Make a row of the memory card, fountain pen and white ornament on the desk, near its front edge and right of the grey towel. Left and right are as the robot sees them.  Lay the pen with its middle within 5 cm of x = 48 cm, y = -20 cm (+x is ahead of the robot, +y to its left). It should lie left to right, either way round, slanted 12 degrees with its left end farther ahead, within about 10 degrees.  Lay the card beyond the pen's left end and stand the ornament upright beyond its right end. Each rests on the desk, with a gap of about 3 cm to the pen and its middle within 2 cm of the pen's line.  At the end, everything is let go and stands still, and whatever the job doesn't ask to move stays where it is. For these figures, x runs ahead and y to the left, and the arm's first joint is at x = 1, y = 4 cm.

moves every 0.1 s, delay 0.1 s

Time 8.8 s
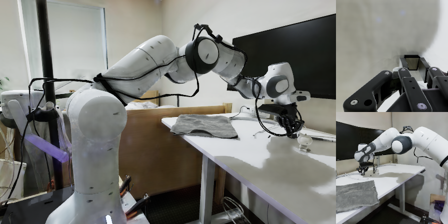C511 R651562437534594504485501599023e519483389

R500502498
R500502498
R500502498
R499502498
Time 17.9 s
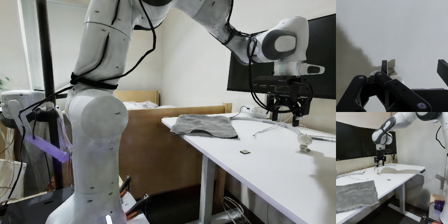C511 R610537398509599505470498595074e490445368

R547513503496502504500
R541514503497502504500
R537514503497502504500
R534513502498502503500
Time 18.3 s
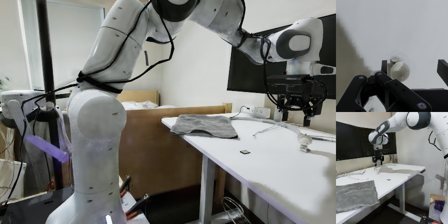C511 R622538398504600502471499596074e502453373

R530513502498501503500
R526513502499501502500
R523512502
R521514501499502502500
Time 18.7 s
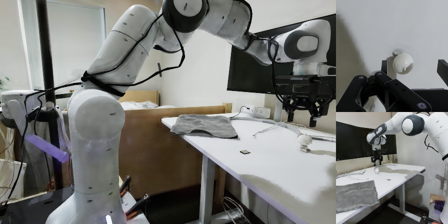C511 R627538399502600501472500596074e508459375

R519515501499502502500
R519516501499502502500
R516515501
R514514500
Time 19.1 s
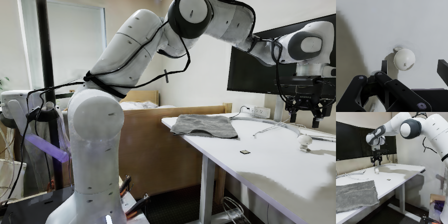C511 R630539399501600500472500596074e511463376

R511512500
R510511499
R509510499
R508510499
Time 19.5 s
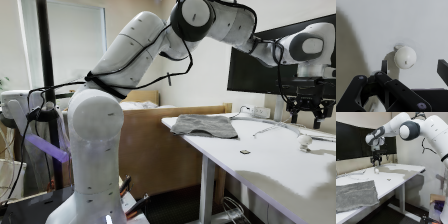C511 R631540400501600500472500596074e513464376

R507510499
R506508500
R503504501
hold
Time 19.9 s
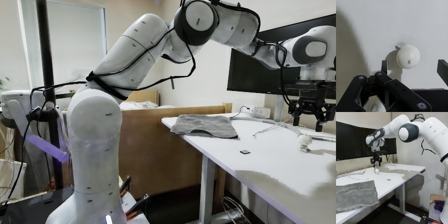C511 R633543399500600500472500596074e515467376

R499498501
R498497500
R498498499
R498499499
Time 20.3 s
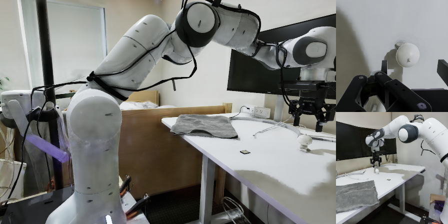C511 R634543400500600500473500596074e516467376

R498499499
R498499499
R498499499
R498499499
R498499499
R498499499
R498499499
R498499499
R498500499
R498500499
R498501499
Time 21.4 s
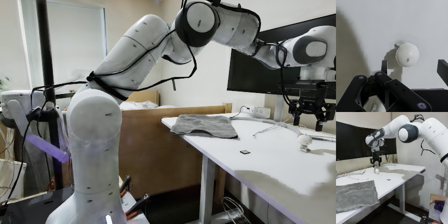C511 R633542400500600500474500596074e515467376

hold
hold
hold
hold
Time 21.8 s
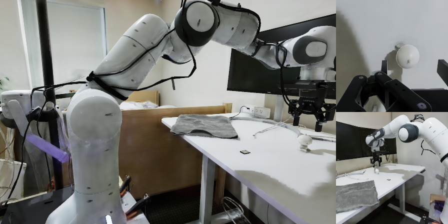C511 R633543399499600500474500596074e515467376

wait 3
R502500499
R503511500
R503520500
R503523500
R504525501
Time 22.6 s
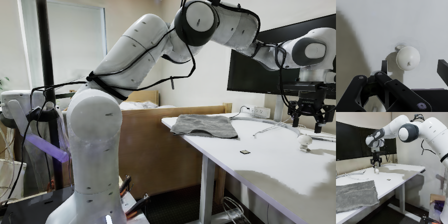C511 R632545399499600500474500596074e515467376

R505523502
R505521502
R506518502
R506516503
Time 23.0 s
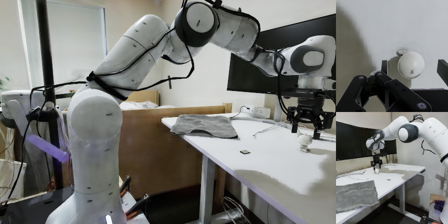C511 R632550399499600499474501597074e515467377

R506512503
R506512503
R506513504
R506514504
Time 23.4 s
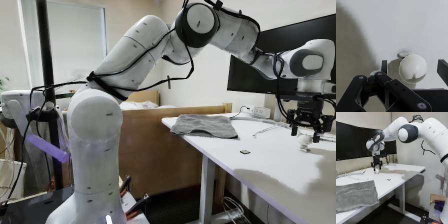C511 R632553398499600499474501597074e515468377

R506512504
R506509504
R506507504
R506505504
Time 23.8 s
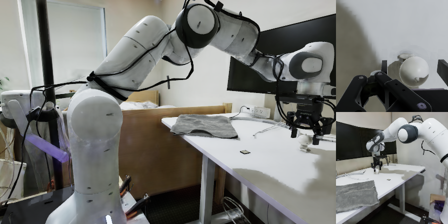C511 R632555398499600498474501597074e516468377

R506505504
R505504503
R504502503501499500460
R504499502501499500460
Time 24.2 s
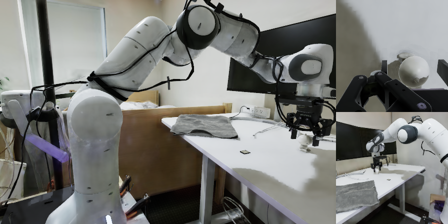C511 R632556399500600499474501596073e516469377

R503498501501500500460
R502498500501500501460
R500499499501500501460
R499500499500500501460
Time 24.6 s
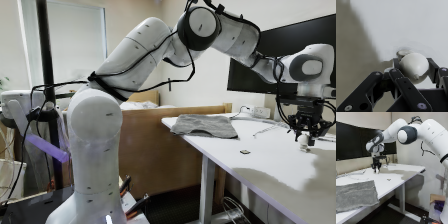C511 R634556400501600500473501596043e517469377

R497500500500500501460
R497500500500500501460
R497500500
R497500500
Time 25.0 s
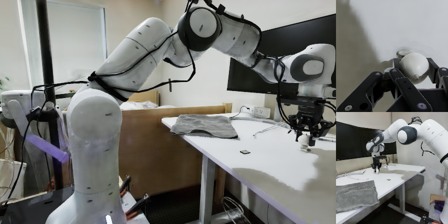C511 R634556399500600500473500596043e517470377

R498500500
hold
R498486499
R498473498
R491461486500501500490
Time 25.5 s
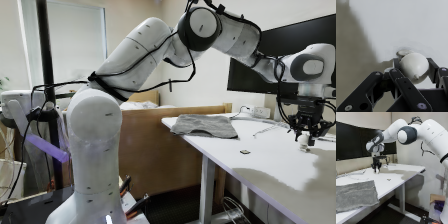C511 R633555400499600500473500596043e517469377

R484453473
R476461461499503499490
R469473453
R464486452
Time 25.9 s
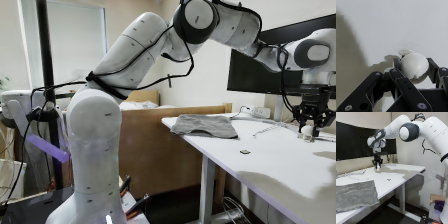C511 R632545394500600501475499597043e514465374

R463495452499502500490
R464499453
R465500454499502498490
R464499454499502498490
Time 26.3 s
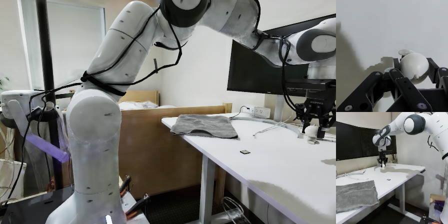C511 R624542381498600501477499597043e507456370

R464498454499502497490
R464498455499501497490
R464498454499501497490
R463498454499501497490
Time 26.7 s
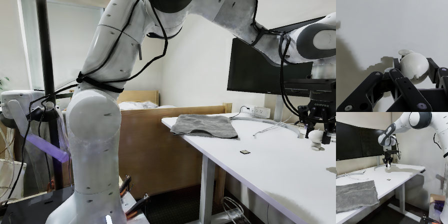C511 R616542369498600501480499598043e500450365

R464498456499501497490
R465499456499501497490
R465500456499501497490
R466501457499501497490
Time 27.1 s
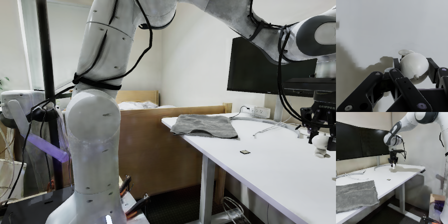C511 R609542358498600500481499598043e494445361

R467509459
R470514464
R473518469499500497490
R479516477
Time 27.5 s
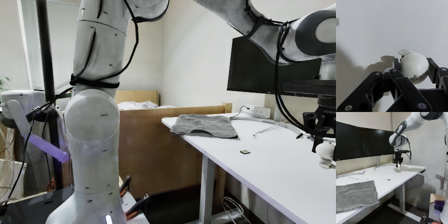C511 R602543346498600500483499599043e489442356

R485516485
R489515490
R492515493
R493514494
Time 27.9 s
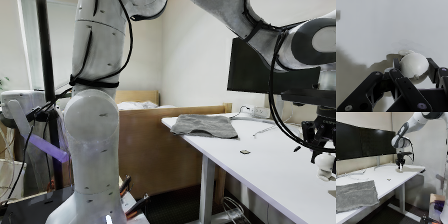C511 R598549341498600500484499599043e487441355

R495512494
R496511494
R497511494
R498512495
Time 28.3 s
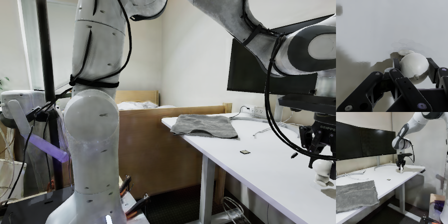C511 R596552341498600500483500599043e487441355

R498512495
R499510495
R499507496
R500505496
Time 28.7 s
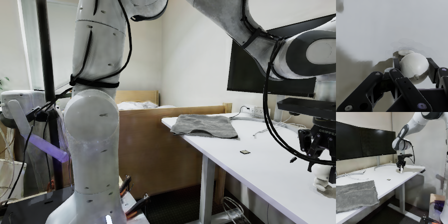C511 R596554340498600500483500599043e488442355

R500504496
R500504496
R500504496
R499503497
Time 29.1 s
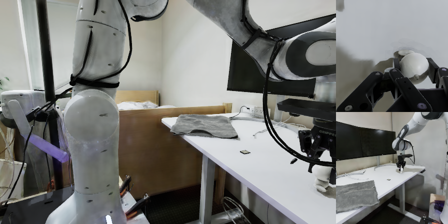C511 R596555340499600499483500599043e488442355

R498502498
R498500499
R498498500
R499497501
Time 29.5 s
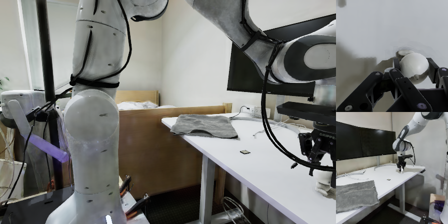C511 R596556339500600499483501599043e488442355

R499497502
R499497502
R499498502
R498499502
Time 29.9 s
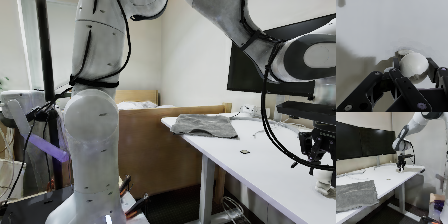C511 R596555339500600499483501599043e487441355

R498500501
hold
hold
hold
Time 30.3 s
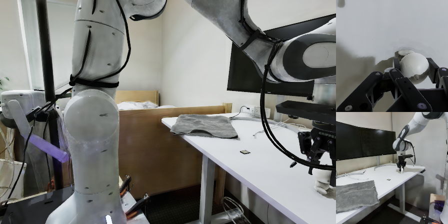C511 R596555339500600500483501599043e487441354

hold
hold
R500500499500501500524
R500500500500501501524
R500500500500501501524
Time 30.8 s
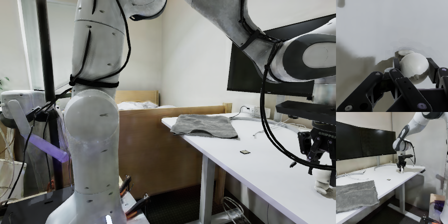C511 R596555339500600500483501599046e487441355

R500501500500501501517
R500501500500500501508
hold
R501482501
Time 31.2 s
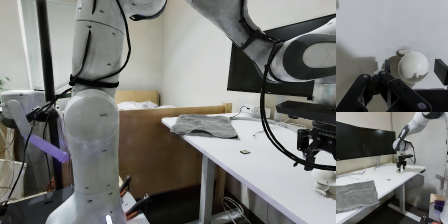C511 R596555339500600500483501599067e487441354

R501463500
R511447509501501496500
R520437518501501491500
R526453527501502489489
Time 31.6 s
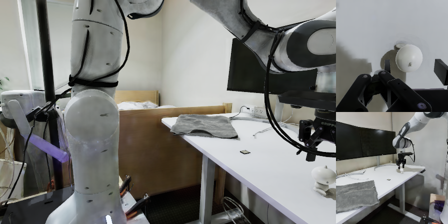C511 R598547341502600501483499598067e485440354

R529472533500502490489
R532490535500502491491
R529501526499502493500
R533504526499502493500
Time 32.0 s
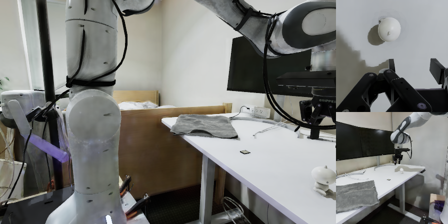C511 R603536349511599503483499599055e481439353

R537505528500502492500
R543504533501502490500
R536504528501502492500
R537504529501502492500
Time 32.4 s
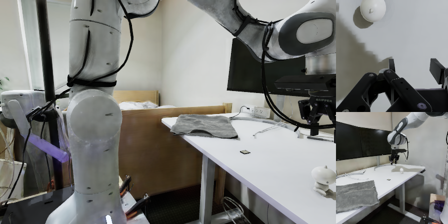C511 R612536358519598503483500599055e484440356

R539504530501502491500
R543503534501502490500
R536504528501502492500
R537505529501502492500
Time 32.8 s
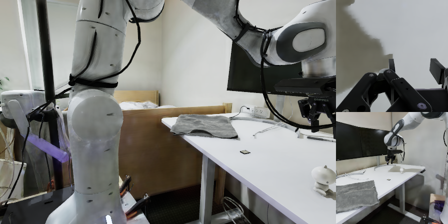C511 R620536367526596504484501599055e488442360

R540504531501503492500
R543504534502503490500
R537504529501502492500
R538505530501502492500
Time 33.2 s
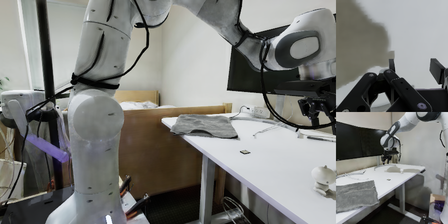C511 R628536375533594504484501599055e492445363

R540505531502502491500
R544504535502502490500
R536505529502502492500
R537506530502502492500
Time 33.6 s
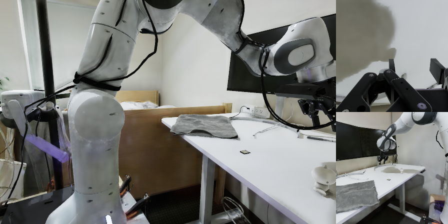C511 R636536384540591505485501599055e496448367

R540505532502502491500
R544504535502502490500
R537505529502502492500
R538506531502502492500
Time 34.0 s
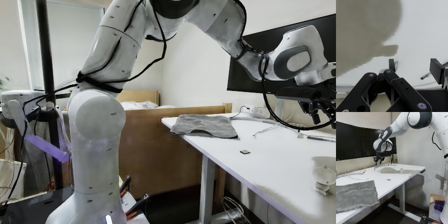C511 R643536391546588505486502599055e500451371

R540506532502502491500
R544505536503502490500
R537506530502502492500
R538509531502501492500
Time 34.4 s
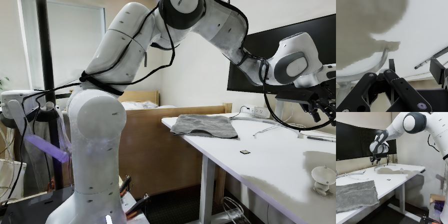C511 R653536401553584506487502599055e505457376

R540511532503501491500
R544512535503502490500
R537512528503502491500
R536520528502502491500
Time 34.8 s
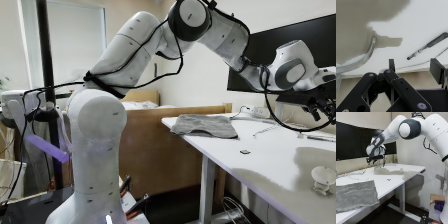C511 R661537409559580506487502599055e510464380

R536527527502501490500
R536530527502501490500
R531528522502501491500
R529527519502502492500
